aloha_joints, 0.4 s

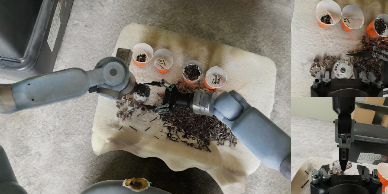R joints 1 55 -70 74 46 18 -32, 460 78 120, 3 91 -42, 99 4 15, 70. L joints -4 -46 54 -101 -143 26 -62, 459 93 121, 16 -21 -96, 2 -98 22, 51. Camera 132 -10 1302, 26 7 -96, 25 -97 0
[-0.070, -0.800, 0.949, -1.761, -2.494, 0.461, -1.079, 0.49, 0.014, 0.963, -1.217, 1.294, 0.798, 0.318, -0.556, 0.68]

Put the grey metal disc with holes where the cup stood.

[-0.106, -0.798, 0.988, -1.764, -2.507, 0.445, -1.055, 0.38, -0.014, 0.984, -1.187, 1.279, 0.774, 0.302, -0.553, 0.68]
